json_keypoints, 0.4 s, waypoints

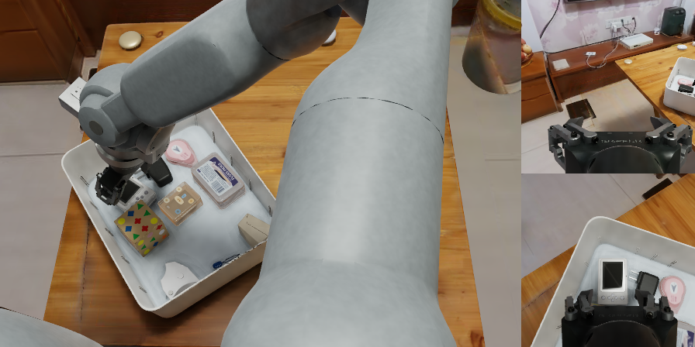R 435 84 68, 17 26 -95, 84 -54 0, 66. L 308 460 245, 77 -31 -56, -38 -93 -1, 102. Camera 6 -215 863, 49 9 -86, 6 -100 -7
{"right": {"points": [414.2, 52.6, 181.8, 398.2, 107.5, 67.8, 471.0, 61.1, 68.0]}, "left": {"points": [216.1, 496.5, 312.1, 285.3, 403.3, 244.0, 331.1, 516.2, 245.2]}}

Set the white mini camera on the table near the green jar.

{"right": {"points": [420.1, 62.9, 145.3, 403.5, 118.0, 31.3, 477.1, 71.1, 31.3]}}
